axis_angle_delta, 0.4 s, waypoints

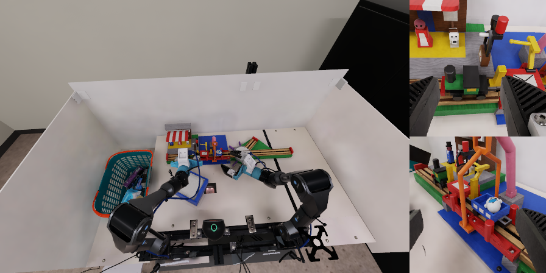R 357 -72 103, 63 75 -20, 77 -64 0, 89. L 394 140 115, 86 -16 -49, -12 -99 10, 57. Camera -68 77 866, 62 -3 -79, -7 -100 -1

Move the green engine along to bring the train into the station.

right position: 0.0 0.0 0.0; gripper: 9.0
left position: -0.4 0.6 -1.3; rotation: 0.69 0.02 0.72 6.6; gripper: 5.8
